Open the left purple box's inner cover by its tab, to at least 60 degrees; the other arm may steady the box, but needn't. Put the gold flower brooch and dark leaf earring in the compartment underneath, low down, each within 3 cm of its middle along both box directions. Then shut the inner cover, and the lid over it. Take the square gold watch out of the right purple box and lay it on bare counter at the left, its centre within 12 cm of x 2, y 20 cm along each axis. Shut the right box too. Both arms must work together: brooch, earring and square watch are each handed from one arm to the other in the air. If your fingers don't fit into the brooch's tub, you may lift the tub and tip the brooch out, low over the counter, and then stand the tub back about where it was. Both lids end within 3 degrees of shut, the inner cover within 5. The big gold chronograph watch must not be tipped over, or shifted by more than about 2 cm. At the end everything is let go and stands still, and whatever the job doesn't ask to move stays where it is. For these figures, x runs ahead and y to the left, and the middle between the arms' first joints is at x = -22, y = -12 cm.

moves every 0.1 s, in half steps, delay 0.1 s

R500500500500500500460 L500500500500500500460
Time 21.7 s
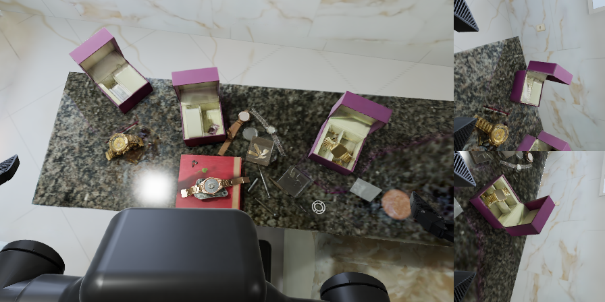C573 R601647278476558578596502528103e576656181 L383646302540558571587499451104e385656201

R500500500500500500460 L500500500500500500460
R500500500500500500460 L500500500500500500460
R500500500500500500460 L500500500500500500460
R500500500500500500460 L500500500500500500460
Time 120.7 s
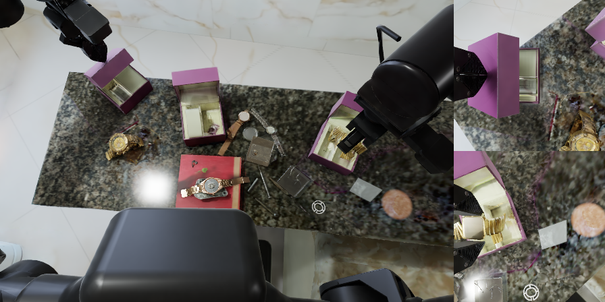C573 R571658303508599506424510435034e595557247 L422656359500600500432500426000e382582285

L516508484
L512512484
L512516486
L512520484
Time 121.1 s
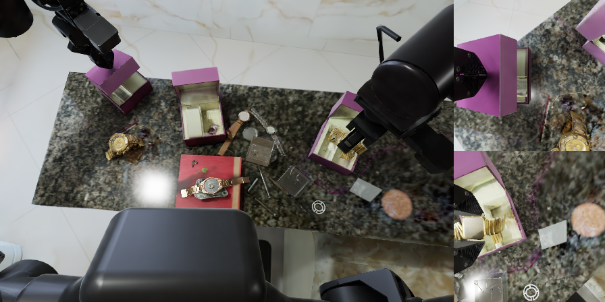C573 R571658303508599506424510435034e595557247 L425659356500600500432500426000e381581284

L512520484
L512522484
L512522484
L510522485
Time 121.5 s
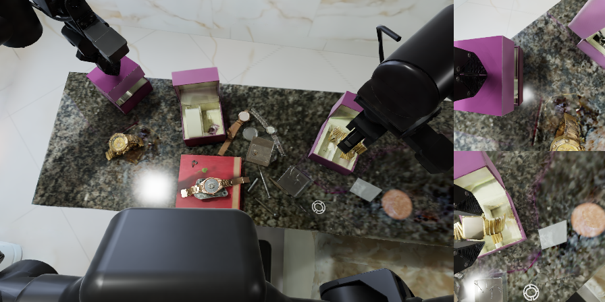C573 R571658303508599506424510435034e595557247 L428663353500600500432500426000e381582284

L508522487
L509524489
L505522491
L503516494
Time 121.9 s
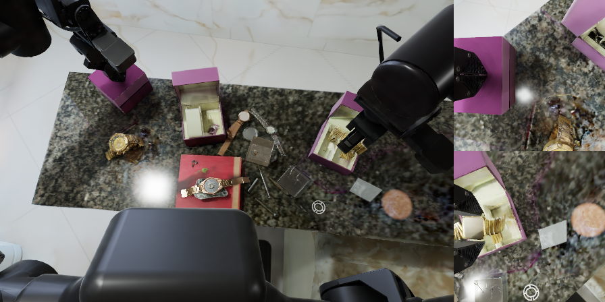C573 R571658303508599506424510435034e595557247 L431667351500600500432500426000e380583284

L501508496
L499506496
L499462496498500502526
L499416496498500502526
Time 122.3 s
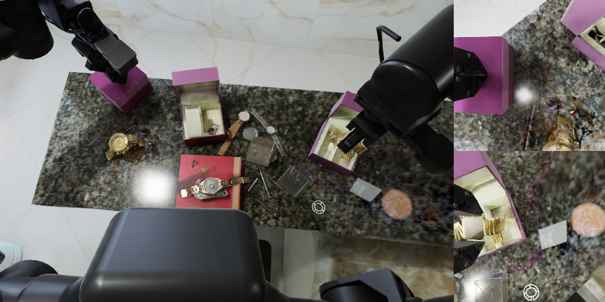C573 R571658303508599506424510435034e595557247 L430667350500600499432499426002e380582284

L505382507504500499520
L503378510504500497508
L503426506
L503472508
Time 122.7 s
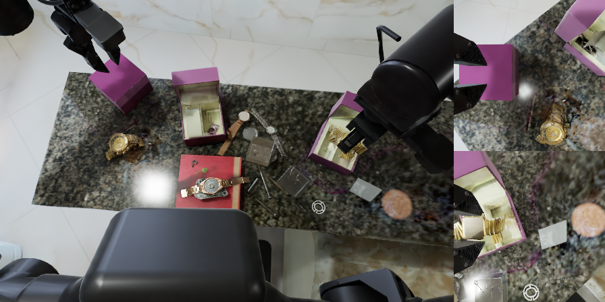C573 R571658303508599506424510435034e595557247 L431647350499600499432499426025e381577282

hold
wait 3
R490502501501500504500e500502500
R462504501501500510500e499500504
R423508500501500520500e493500509
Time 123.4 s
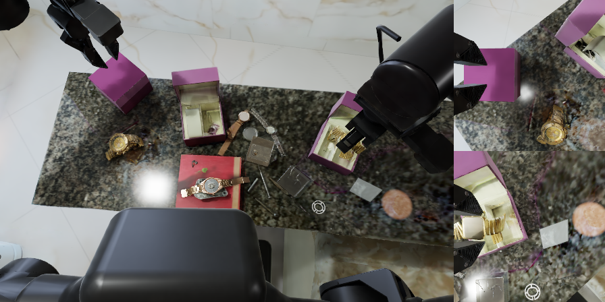C573 R569658303506600507424509436034e595557247 L431646351500600499432499426025e381576282

R389508501500500528500e488498516
R361502499499502534500e485498522
R340494500497504539500e483498526
R326486499496508543500e480500529
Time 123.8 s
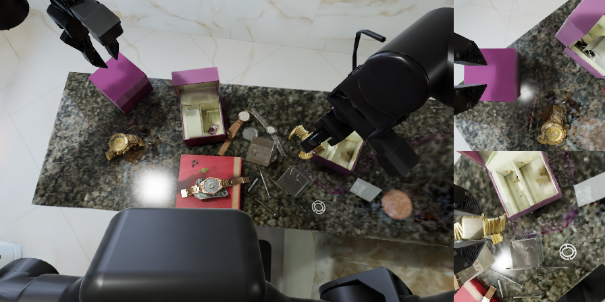C573 R544658304484598507423491437034e593556250 L431646351500600499432499426025e381576282

R320476500496512547500e480500529
R322464500494516547500e479500527
R331456503492520544500e478502529
R346452509489524540500e476502532
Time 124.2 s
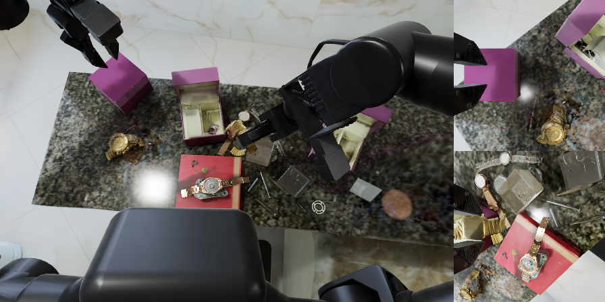C573 R506651304452587507424462447034e588556255 L431645351500600499432499426025e381576282

R364454512489526536500e478504529
R385458518488526532500e479506527
R403464517486524528500e479506525
R424472518487524522500e481506523
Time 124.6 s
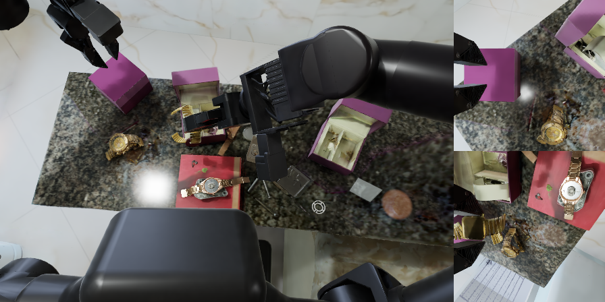C573 R479641308433573512428439467034e584557261 L431645351500600499432499426025e381576282

R444480516488520516500e486504518
R463488509491514511500e490504514
R479494507495508507500e495504507
R490498499e499502504
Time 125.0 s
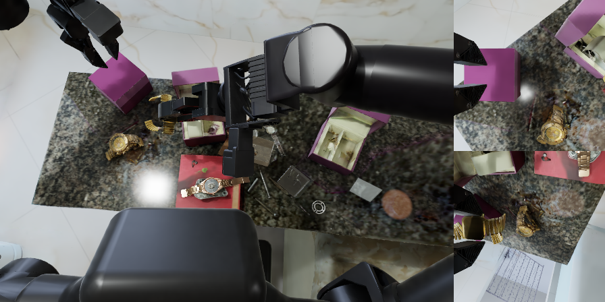C573 R469637312427566517431430481034e581557264 L431645351500600499432499426025e381576282

hold
hold
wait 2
L508504497501500496500e495504497
L532510486500498484500e485516494
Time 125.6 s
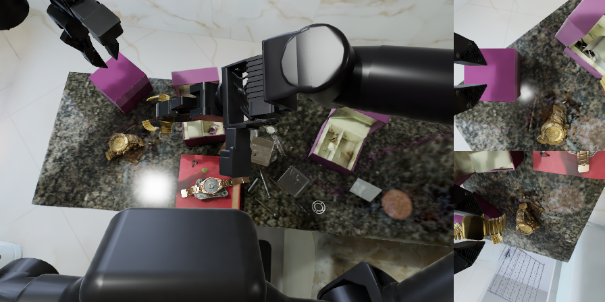C573 R468637311427566517432429482034e581558264 L431646351500600499432500426025e380577281

L563516471495496466500e474534489
L585518458494496452500e463550483
L596508451492490445500e454562472
L595490445491484437500e446570459
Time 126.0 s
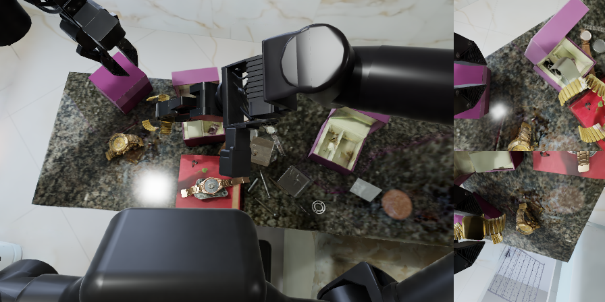C573 R468637311427566517432429482034e581558264 L446647345527596498437516424025e375583278

L583470444493478434500e440570444
L557454448493470436500e440566427
L534442453494466442500e442556413
L506442459494462452500e446542402
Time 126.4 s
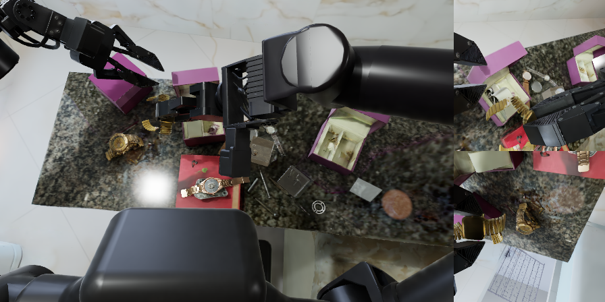C573 R468637311427566517432429482034e581558264 L463637335568573504464538415025e364595267

L487450461495460462500e453524395
L473464463494460473500e461506390
L467480462494460485500e471490393
L465490462497462494500e480476400
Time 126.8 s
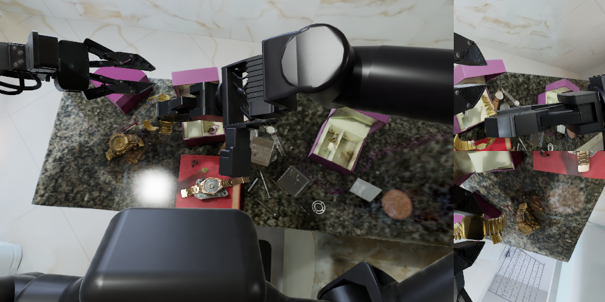C573 R468637311427566517432429482034e581558264 L462627328581554523500539408025e355599247

L466506458496468503500e490462411
L468534458493474509500e496456426
L475536463493480511500e502458443
L480530470495486511500e503466459
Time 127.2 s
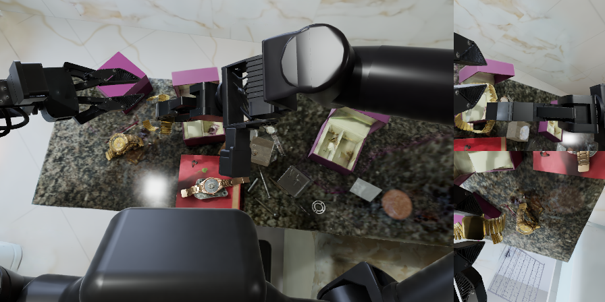C573 R468637311427566517432429482034e581558264 L457627320574555539520538410025e353593231

L486520484497492508500e503478477
L493510493499496504500e501490490
L496506499
L498504498
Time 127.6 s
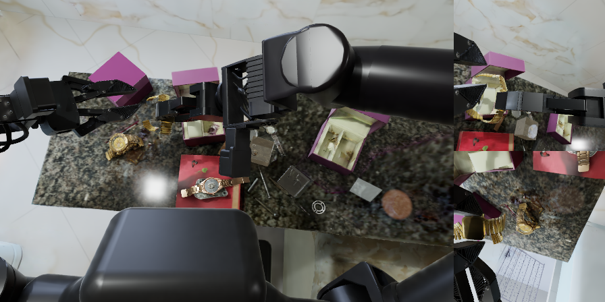C573 R468637311427566517432429482034e581558264 L455629317570558542523537410025e353589226

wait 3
L505508503
L509512509
L515512508
L513510506
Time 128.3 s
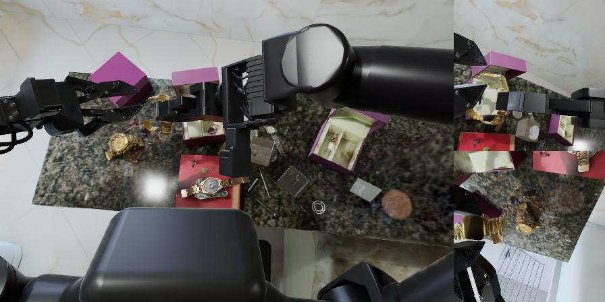C573 R468637311427566517432429482034e581558264 L456631318569559542523537410025e353590228

L513508506
L511508507
L509506505
L509504505
